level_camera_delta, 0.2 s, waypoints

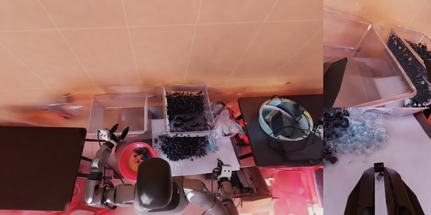R 341 1017 122, 7 44 90, 100 -3 -6, 8. L -220 858 290, 45 11 89, 82 -46 -36, 79. Camera 1073, 0 90 43, 100 0 0

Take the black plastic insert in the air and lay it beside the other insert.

R522528494495505503492 L494491503503498502501
